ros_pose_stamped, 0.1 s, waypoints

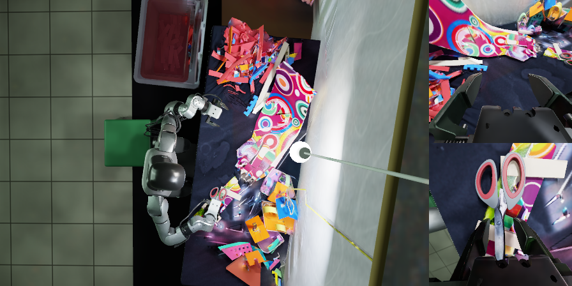R 243 -159 30, 7 34 -94, 97 -24 -1, 40. L 217 289 173, 76 -28 -59, -33 -94 3, 82. Camera 258 211 2006, -3 -2 -100, 99 16 -3
right_pose: {position: {x: 0.2431, y: -0.1585, z: 0.0303}, orientation: {x: -0.774, y: -0.608, z: -0.136, w: 0.112}}
right_gripper: {position: 0.0397}
left_pose: {position: {x: 0.2168, y: 0.2889, z: 0.1730}, orientation: {x: 0.880, y: -0.143, z: 0.444, w: 0.088}}
left_gripper: {position: 0.0818}

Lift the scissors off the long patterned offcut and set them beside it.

right_pose: {position: {x: 0.2411, y: -0.1592, z: 0.0205}, orientation: {x: -0.778, y: -0.603, z: -0.134, w: 0.113}}
right_gripper: {position: 0.0385}
